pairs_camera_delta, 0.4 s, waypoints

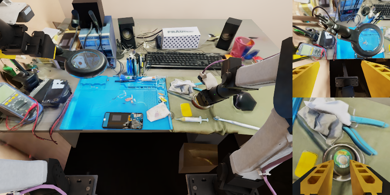R 257 7 679, -18 24 95, 92 -29 25, 31. L -308 -114 402, -1 20 98, 100 1 0, 93. Camera 560, 0 -62 -78

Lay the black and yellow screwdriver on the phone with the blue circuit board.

R: position x=-10 y=-39 z=-37 rotation rx=+0.1 ry=+0.3 rz=-0.1 grip=-1 | L: position x=+0 y=+0 z=+0
